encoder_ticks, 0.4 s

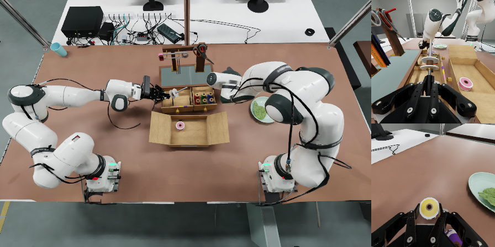R joints 49 33 -17 -115 -47 133 127, 558 -322 42, 35 -58 -74, -83 -56 4, 57. L joints 54 79 -65 -140 62 178 40, 432 134 128, 6 -90 -43, -100 -7 0, 18. Camera -110 8 1027, 37 1 -93, 0 -100 -1
2611,2422,1850,735,1511,3565,3496,57,2665,2951,1314,460,2757,4071,2499,18

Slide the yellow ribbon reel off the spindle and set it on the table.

2618,2471,1835,776,1482,3576,3538,17,2665,2951,1314,460,2757,4071,2499,0
